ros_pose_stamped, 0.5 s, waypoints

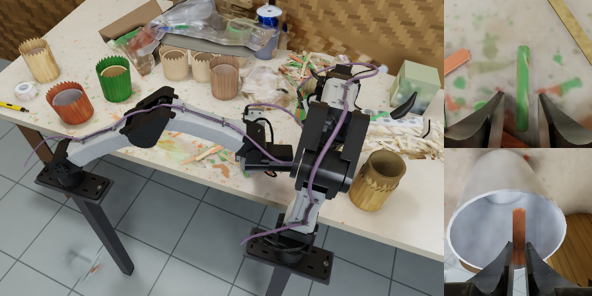R 260 -336 105, 18 -1 -98, 64 -76 12, 8. L 275 -120 19, 81 27 -52, 31 -95 -1, 26. Camera -362 -270 852, 58 21 -79, 34 -94 0
right_pose: {position: {x: 0.2604, y: -0.3361, z: 0.1051}, orientation: {x: 0.934, y: 0.347, z: 0.082, w: 0.035}}
right_gripper: {position: 0.0084}
left_pose: {position: {x: 0.2752, y: -0.1205, z: 0.0189}, orientation: {x: -0.861, y: -0.134, z: -0.485, w: 0.079}}
left_gripper: {position: 0.0262}

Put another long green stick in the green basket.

right_pose: {position: {x: 0.2503, y: -0.3377, z: 0.0611}, orientation: {x: 0.939, y: 0.345, z: -0.003, w: 0.003}}
right_gripper: {position: 0.0000}
left_pose: {position: {x: 0.2733, y: -0.1212, z: 0.0129}, orientation: {x: -0.863, y: -0.133, z: -0.480, w: 0.081}}
left_gripper: {position: 0.0000}
